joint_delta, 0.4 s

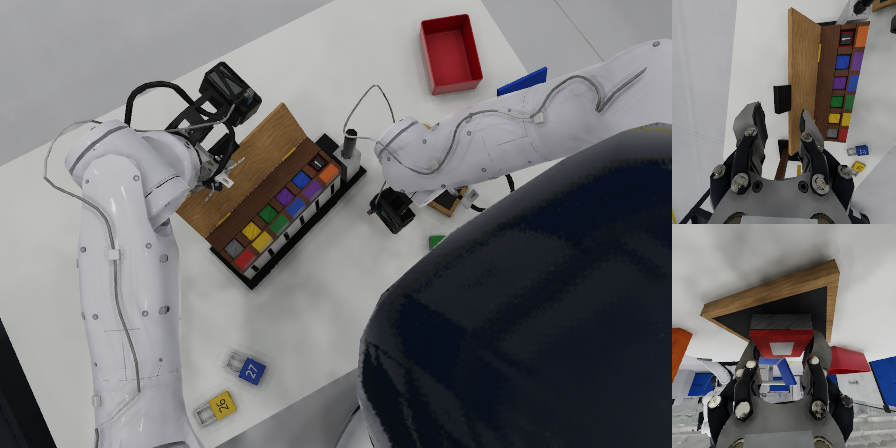R joints 12 -76 -46 -68 -27 -25 54, 411 -237 31, 4 -37 -93, 99 10 0, 57. L joints 13 -75 -48 -65 54 -50 -71, 562 72 228, 25 -36 -90, -96 -23 -17, 43. Camera 260 71 1023, 16 -10 -98, -54 -84 0

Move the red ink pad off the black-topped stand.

R509497504485513506516459 L500500500500500500500499
